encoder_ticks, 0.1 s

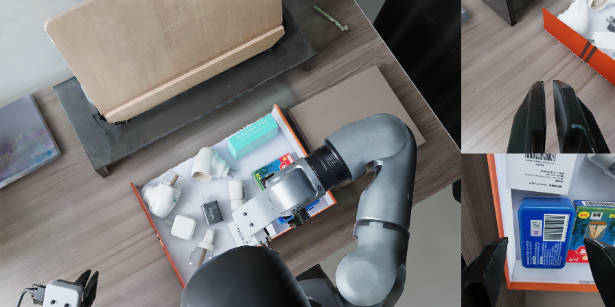R joints -88 -57 77 -42 71 85 11, 168 -135 67, -1 -7 -100, 100 3 -1, 63. L joints 35 64 34 -32 -49 23 -39, 204 210 114, 60 -56 -58, -68 -74 2, 7. Camera 90 13 975, 22 -11 -97, -46 -89 0
1041,1401,2930,1565,2853,3020,2168,63,2443,2772,2435,1686,1488,2307,1609,7

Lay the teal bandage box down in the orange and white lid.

1041,1402,2930,1565,2853,3021,2168,61,2443,2772,2435,1686,1488,2307,1609,7
